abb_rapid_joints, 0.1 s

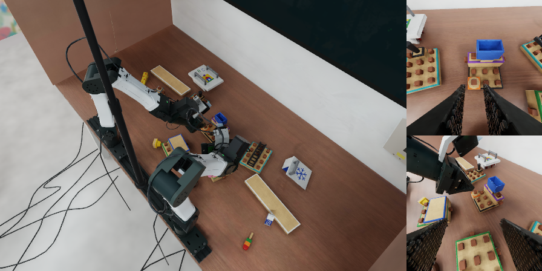R joints 7 81 32 0 -48 -34, 294 -89 118, 36 78 -51, 89 -46 -7, 91. L joints -40 94 44 0 -24 -26, 341 51 86, 71 -8 -70, -10 -99 1, 33. Camera -168 -549 1070, 38 44 -81, 76 -65 0
T_ROB_R: MoveAbsJ [6.6,80.9,32.4,0.2,-47.7,-34.4], vmax, fine, tool0;
T_ROB_R: g_MoveTo 91.1;
T_ROB_L: MoveAbsJ [-40.1,94.1,43.9,0.1,-23.7,-25.8], vmax, fine, tool0;
T_ROB_L: g_MoveTo 32.6;

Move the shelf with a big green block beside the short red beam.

T_ROB_R: MoveAbsJ [5.5,70.3,36.1,-10.6,-37.4,-27.2], vmax, fine, tool0;
T_ROB_R: g_MoveTo 91.2;
T_ROB_L: MoveAbsJ [-40.2,90.0,44.6,-5.4,-19.8,-18.3], vmax, fine, tool0;
T_ROB_L: g_MoveTo 38.2;
